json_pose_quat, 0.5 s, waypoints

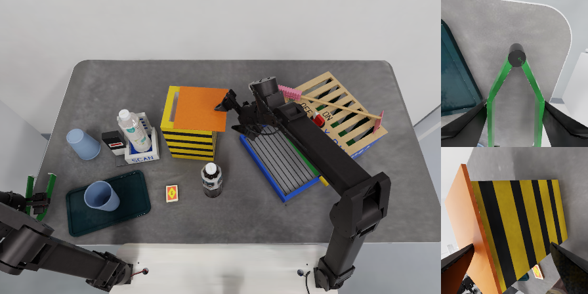R 430 -1 201, 31 70 -65, -27 -59 -76, 89. L 183 588 67, 14 2 -99, -13 99 0, 61. Camera 2 8 893, 43 1 -90, 2 -100 0
{"right": {"position": [0.430, -0.001, 0.201], "rotation": [0.412, -0.887, 0.192, -0.084], "gripper": 0.089}, "left": {"position": [0.183, 0.588, 0.067], "rotation": [0.072, -0.063, 0.995, 0.004], "gripper": 0.061}}

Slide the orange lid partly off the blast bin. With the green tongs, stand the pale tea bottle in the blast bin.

{"right": {"position": [0.429, -0.009, 0.210], "rotation": [0.399, -0.891, 0.200, -0.082], "gripper": 0.088}, "left": {"position": [0.184, 0.588, 0.068], "rotation": [0.074, -0.063, 0.995, 0.004], "gripper": 0.058}}
